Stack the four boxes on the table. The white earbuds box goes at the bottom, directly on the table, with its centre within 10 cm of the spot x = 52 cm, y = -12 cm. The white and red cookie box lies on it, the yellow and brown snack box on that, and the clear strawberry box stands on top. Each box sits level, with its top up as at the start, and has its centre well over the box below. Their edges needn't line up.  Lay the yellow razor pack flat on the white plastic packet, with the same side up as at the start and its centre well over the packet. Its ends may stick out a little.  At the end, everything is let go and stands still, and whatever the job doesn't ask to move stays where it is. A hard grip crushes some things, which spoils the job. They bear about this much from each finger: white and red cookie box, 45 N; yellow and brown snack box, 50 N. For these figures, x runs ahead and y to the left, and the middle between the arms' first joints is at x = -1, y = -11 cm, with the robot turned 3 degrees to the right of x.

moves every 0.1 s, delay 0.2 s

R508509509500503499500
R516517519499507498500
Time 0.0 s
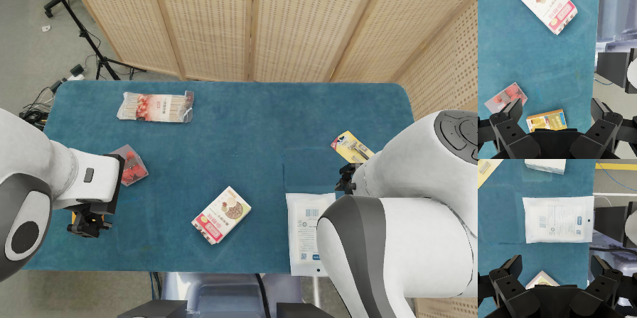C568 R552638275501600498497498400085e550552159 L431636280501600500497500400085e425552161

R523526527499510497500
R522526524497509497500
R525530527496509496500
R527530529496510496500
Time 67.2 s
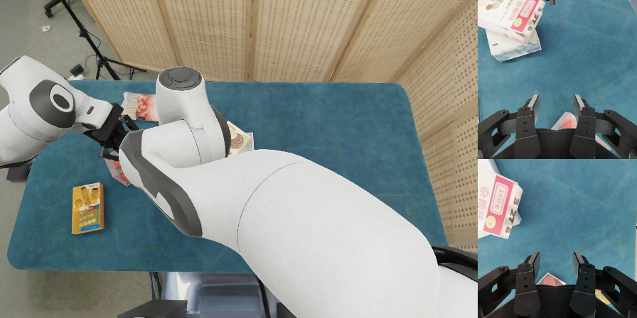C568 R455668309481598489475484404042e530556229 L420675323545588486473498404042e412554233

R463511501503494497500 L463501474500492503500
R469510503503496497500 L470501479500494502500
R467511503503496497500 L469501478500493502500
R466512502503495497500 L468502478500493502500
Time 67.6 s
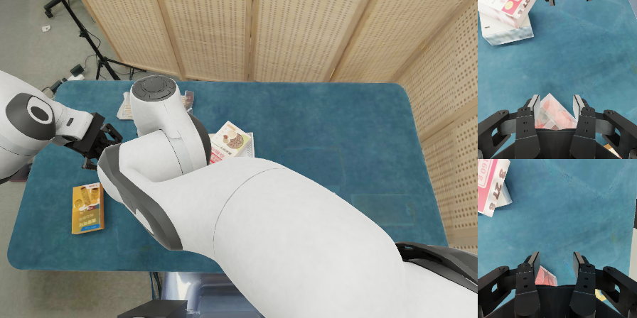C568 R446669306482598490482486403042e527557230 L411675318544589489479498402042e412552229

R461512501503494497500 L464503475500492502500
R469511504503496497500 L471503480500494502500
R466512503503496498500 L469503479500493502500
R465514503503495498500 L468503478500493502500
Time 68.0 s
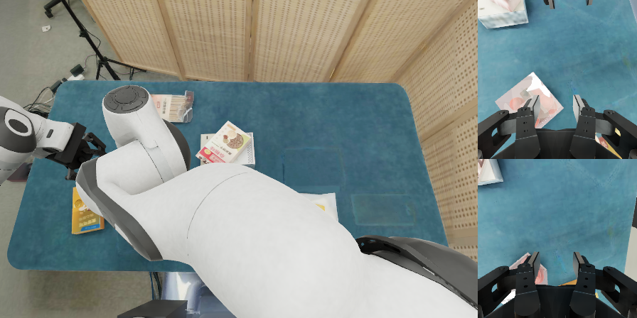C568 R435670302483598490489488401042e523559231 L401675311543590492486498401042e412550225

R461515502504494498500 L464504476500492502500
R468513504503496498500 L471504480500494502500
R466515504503496498500 L470505479500494502500
R465517504503496498500 L469507479500493502500
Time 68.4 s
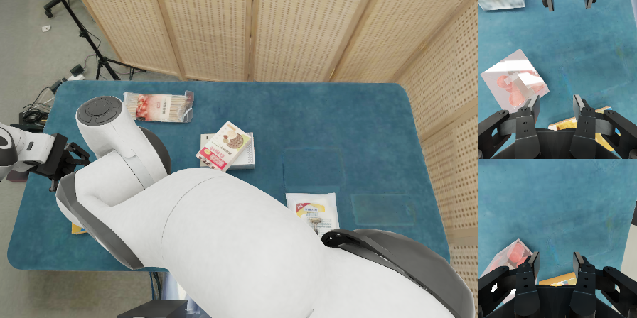C568 R425672299483598491496491401042e518562233 L391676305542591496494499400042e411550222

R461519503504495498500 L464508477500492502500
R468517505503496498500 L471507481500494501500
R466520504503496498500 L470509480499494501500
R465522504503496499500 L469512480499494502500
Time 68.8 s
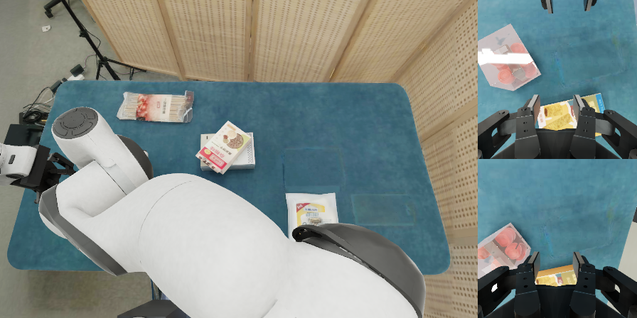C568 R416675296483598492503493400042e513566234 L382678299540592500501499400042e410549220

R462525504504495499500 L465515478500493502500
R469521506504497499500 L471513482499495502500
R469526506503497499500 L471519482499494502500
R470530506503497499500 L471525483499494502500
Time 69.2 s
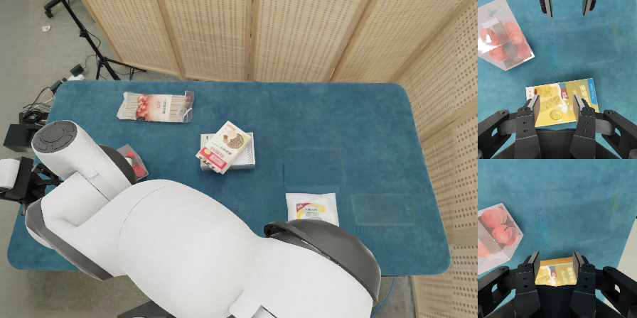C568 R406680292483598493511495401042e508571236 L372681293539592503508500400042e408549219

R470533507504496499500 L469530483499494501500
R474530508504497499500 L474528486499495500500
R480531510503498499500 L479531491499496500500
R486529512503499499500 L485531496499497500500
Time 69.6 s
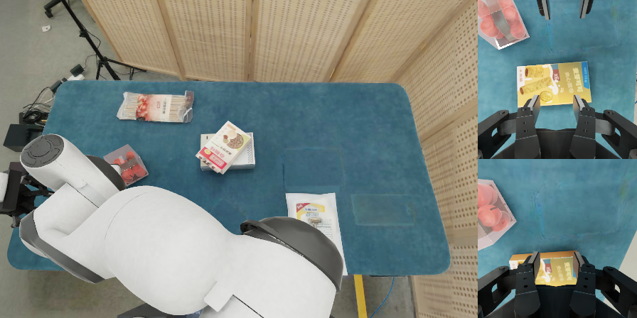C568 R398687290483598494516497401042e502577237 L365686287536593506515501401042e406550219

R490527515503499498500 L489530499
R493524516503499498500 L492528500499498499500
R494521515503500499500 L492525500
R494519515503500499500 L492522500
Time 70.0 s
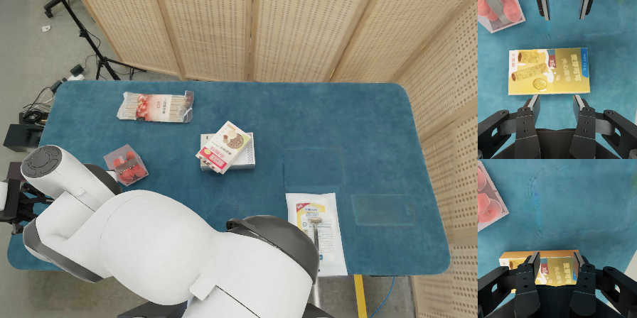C568 R395693289484599494519497402042e499582239 L361692286535593507518501402042e402552221

R495517514503500499500 L492519500499499500500
R496516514503499499500 L492518500
R496516514503499499500 L492517501
R496516515503499499500 L492518500499499499500
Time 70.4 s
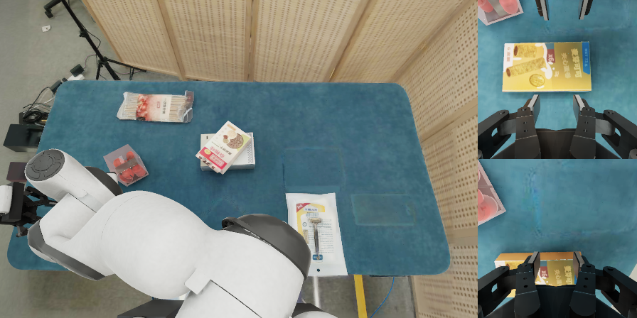C568 R394697288483598494519498402042e498585239 L360696285535593508519501402042e400553223

R497514515503500498500 L493515501
R498512515503500498500 L494513501
R499509515503500498500 L494511502
R499508515503500499500 L494509503
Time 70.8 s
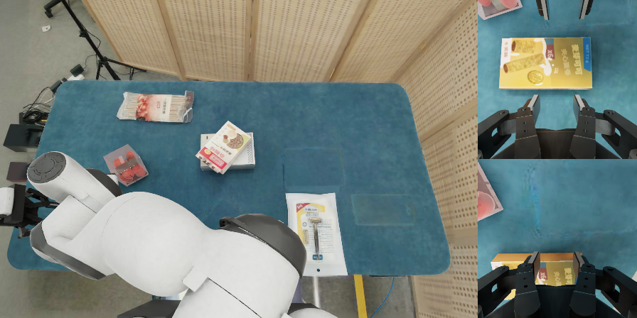C568 R393699288483598494520498402042e497586240 L360698284535593508520501402042e399554224

R500507515 L494509503
R500507515 L495509503
R501508515 L495509503
R501508515 L495509503
R501508515 L495509503
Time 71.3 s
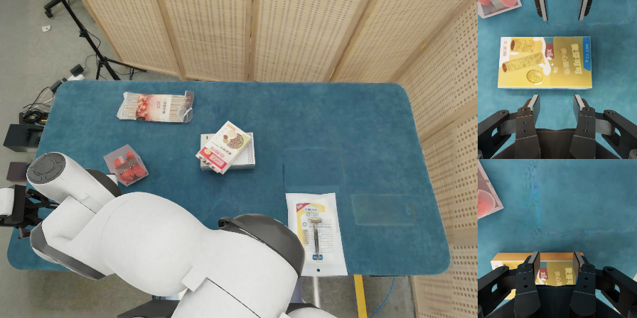C568 R393699288483598495521498402042e497587240 L360698284535593508520501402042e398554225

R501508515 L495509503
R501508514 L495508504
R501508514 L495506504
R500507513 L497504504
R499506511 L499501503
R499505510 L500500502
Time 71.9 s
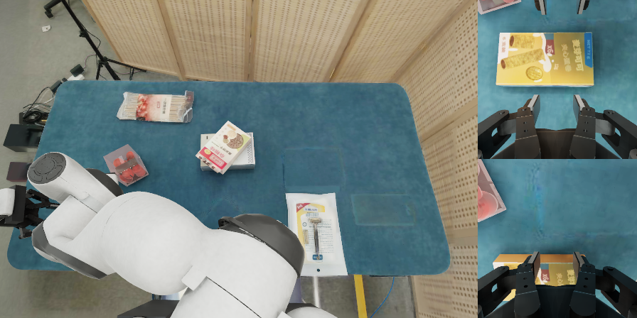C568 R393700290484599496521499402042e496587240 L359700284536593507520500402042e397555226

R500504510 L500499502
R500504510 L500499502
R500504509 L500499502
R500504509 L500499502
R500505509 L500499502
R500505509
R500505509
R500505509
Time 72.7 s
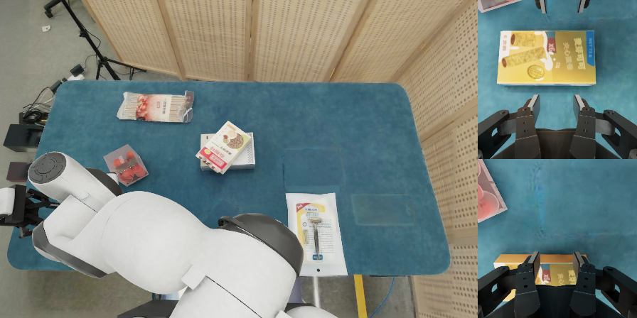C568 R393700290484599496521499402042e496587240 L358700285535593508520500402042e396556226

R500504509
R500504508
R500503506
R501502505
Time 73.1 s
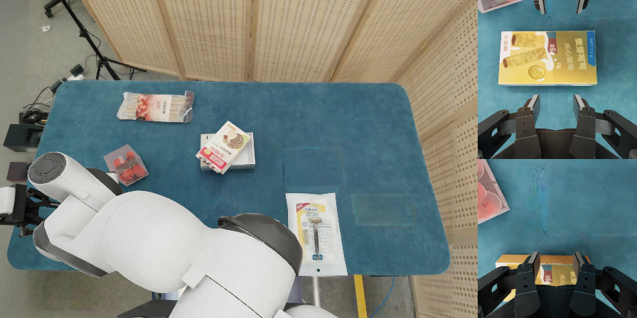C568 R393700291484599497522500402042e496588240 L358700285535593507520500402042e396556226

R501501504
R501500503
R501500502
hold
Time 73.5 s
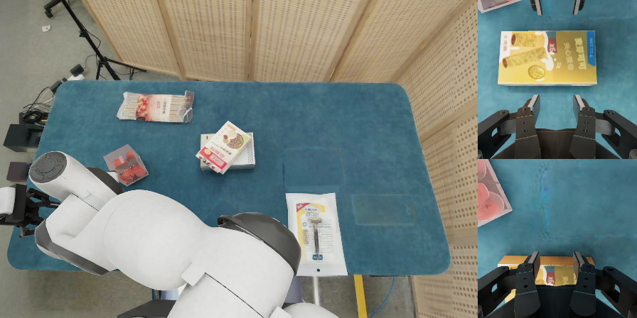C568 R392701292484599497522501402042e496589241 L358701285535593507520500402042e396556226

hold
hold
hold
hold
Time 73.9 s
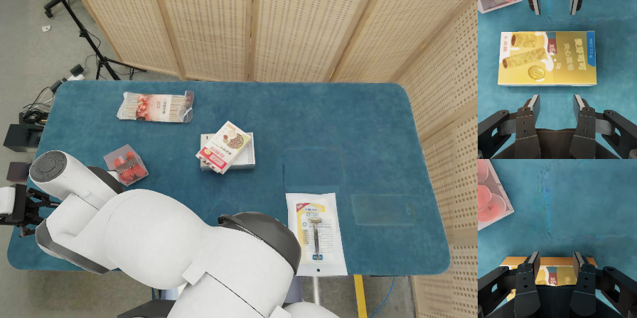C568 R393701293484599498520501402042e496589241 L358700285536593507520500402042e396556226

R500499498
R500499498
hold
hold
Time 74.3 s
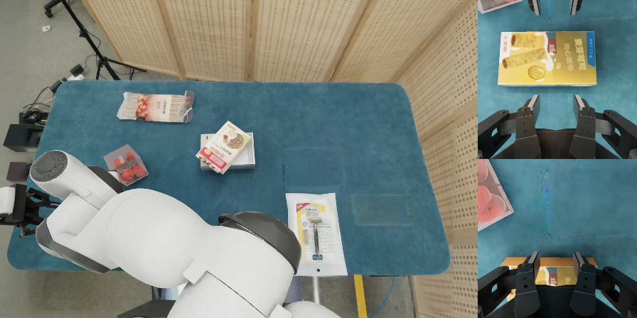C568 R393701292484599497520501402042e496589241 L358700285536593507520500402042e396556226

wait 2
R500510504 L500509503
R498520508 L500519506
R498525508 L501524506
R496526507 L501527507
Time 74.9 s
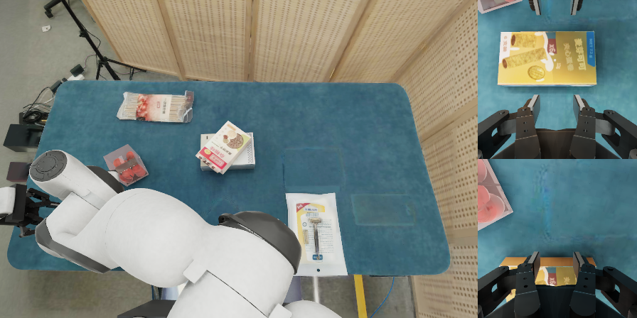C568 R393703293485599497520500402042e495591242 L359702285536593507520499402042e395557228

R494522505 L503524507
R491516503 L505519508
R488509502 L507513508
R485506500 L508508508502501502500
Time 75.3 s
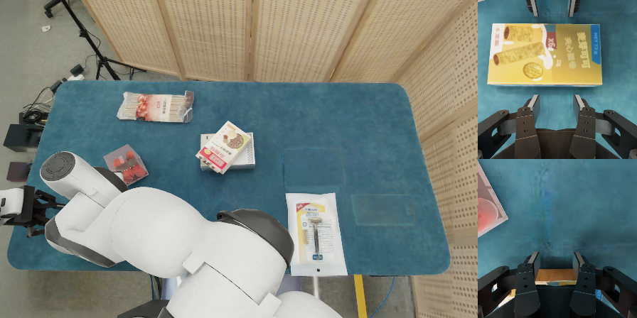C568 R393709294486599495519498402042e494595243 L359708285537593505521498402042e393559230

R482503498 L511506507
R479502495502500502500 L515505506502501501500
R477499493501500503500 L520504505501501499500
R476497492501500504500 L524504503501502498500
